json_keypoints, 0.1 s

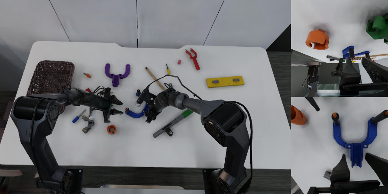R 309 -39 37, 10 23 -97, 88 -47 -2, 61. L 310 112 62, 3 -70 -71, 100 4 0, 39. Camera -9 15 903, 41 -3 -91, -1 -100 3
{"right": {"points": [296.8, -66.3, 153.3, 273.3, -20.1, 37.8, 344.5, -58.4, 36.3]}, "left": {"points": [306.3, 196.3, 147.5, 339.7, 113.2, 62.3, 280.7, 110.6, 62.3]}}

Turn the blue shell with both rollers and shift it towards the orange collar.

{"right": {"points": [299.9, -63.3, 146.5, 278.5, -15.4, 31.1, 350.3, -54.3, 30.6]}, "left": {"points": [306.3, 196.2, 147.5, 339.8, 113.2, 62.3, 280.6, 110.5, 62.3]}}
